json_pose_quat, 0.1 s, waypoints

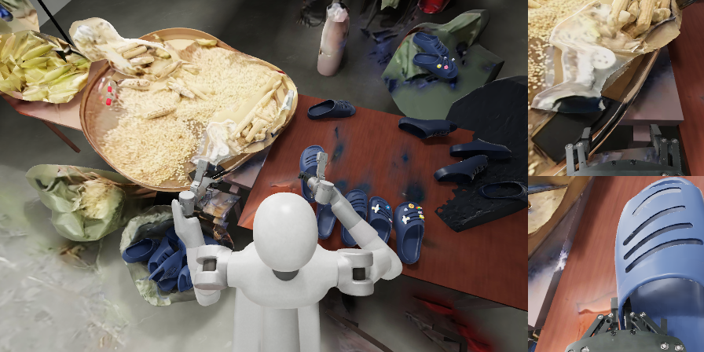R 511 -116 160, 70 22 -68, -1 -95 -32, 6. L 462 317 203, 78 -22 -58, -27 -96 0, 70. Camera -155 39 1390, 47 3 -88, 3 -100 -2
{"right": {"position": [0.511, -0.116, 0.160], "rotation": [0.149, -0.913, 0.069, -0.373], "gripper": 0.006}, "left": {"position": [0.462, 0.317, 0.203], "rotation": [0.062, 0.880, -0.124, 0.454], "gripper": 0.070}}

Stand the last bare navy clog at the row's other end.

{"right": {"position": [0.418, -0.073, 0.130], "rotation": [0.153, -0.912, 0.110, -0.364], "gripper": 0.000}}
